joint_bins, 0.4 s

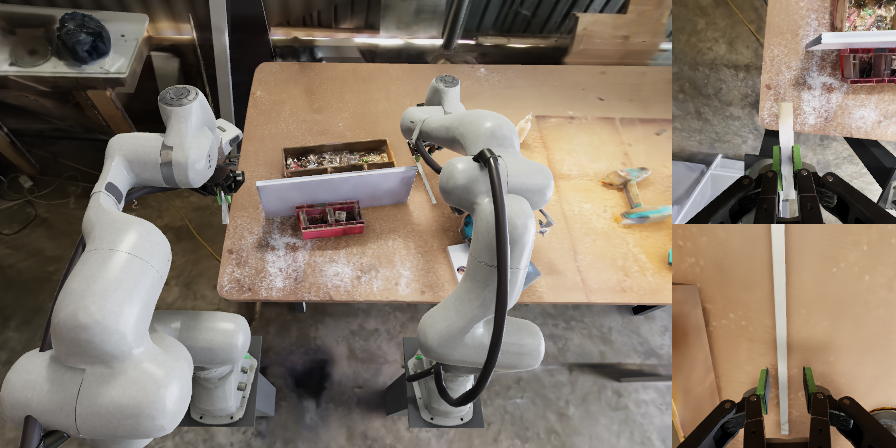R joints -5 42 5 -91 -6 132 -12, 696 -311 58, 0 -1 -100, 27 -96 1, 39. L joints -1 -38 -3 -146 -2 107 -11, 345 276 345, 0 0 -100, 16 -99 0, 13. Camera -186 10 1229, 46 -1 -89, 1 -100 2

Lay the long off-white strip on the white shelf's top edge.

129 128 127 128 129 128 127 114 128 128 128 128 128 128 128 0
